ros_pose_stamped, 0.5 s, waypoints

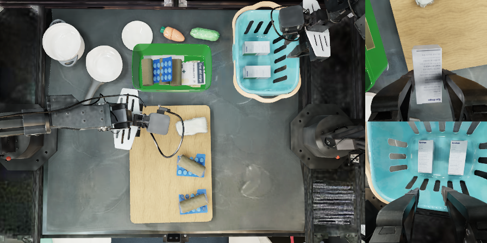R 237 -309 158, -21 29 -93, 98 10 -19, 31. L 47 101 112, -1 -20 -98, -99 13 -2, 35. Camera 16 -9 868, 4 -2 -100, 0 -100 2
right_pose: {position: {x: 0.2371, y: -0.3093, z: 0.1577}, orientation: {x: -0.671, y: -0.719, z: -0.037, w: 0.178}}
right_gripper: {position: 0.0311}
left_pose: {position: {x: 0.0471, y: 0.1012, z: 0.1118}, orientation: {x: 0.657, y: -0.747, z: 0.072, w: 0.069}}
left_gripper: {position: 0.0354}

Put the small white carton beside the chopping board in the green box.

right_pose: {position: {x: 0.2373, y: -0.3093, z: 0.1577}, orientation: {x: -0.671, y: -0.719, z: -0.037, w: 0.178}}
right_gripper: {position: 0.0321}
left_pose: {position: {x: 0.1329, y: 0.0210, z: 0.1398}, orientation: {x: 0.408, y: -0.903, z: 0.092, w: 0.098}}
left_gripper: {position: 0.0316}
